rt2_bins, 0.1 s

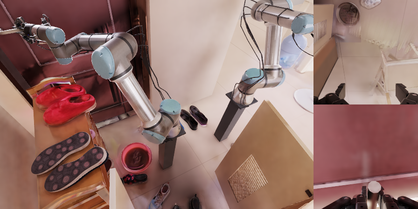R -644 -920 1061, -76 -64 -11, 15 0 -99, 21. L 381 358 989, 48 -1 -88, -1 100 -1, 88. Camera 516 -635 1522, -58 28 -76, 43 90 0

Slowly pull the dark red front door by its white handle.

0 129 128 128 128 128 128 255 128 128 128 128 128 128 0
